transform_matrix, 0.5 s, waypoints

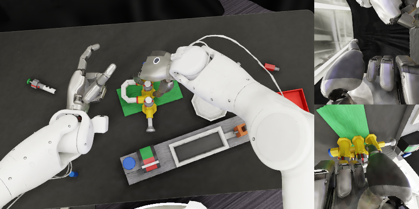R 524 4 66, -12 14 -98, -74 -67 0, 39, tips -51 -74 201, -49 -121 199, -28 -76 99, -8 -78 92, 10 -84 81. L 560 105 212, 51 -85 15, 77 37 -52, 95, tips -58 47 200, -61 161 198, -19 77 101, 2 79 94, 19 86 84. Camera 241 7 956, 25 -2 -97, -10 -100 0
right matrix: 0.661 -0.740 -0.124 0.524 -0.728 -0.672 0.138 0.004 -0.185 -0.001 -0.983 0.066; gripper: 0.039; thumb: -0.051 -0.074 0.201; index: -0.049 -0.121 0.199; middle: -0.028 -0.076 0.099; ring: -0.008 -0.078 0.092; little: 0.010 -0.084 0.081
left matrix: -0.383 0.771 0.509 0.560 -0.379 0.371 -0.848 0.105 -0.843 -0.517 0.150 0.212; gripper: 0.095; thumb: -0.058 0.047 0.200; index: -0.061 0.161 0.198; middle: -0.019 0.077 0.101; ring: 0.002 0.079 0.094; little: 0.019 0.086 0.084

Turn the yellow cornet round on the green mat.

right matrix: 0.661 -0.740 -0.125 0.524 -0.727 -0.673 0.136 0.003 -0.185 0.001 -0.983 0.096; gripper: 0.044
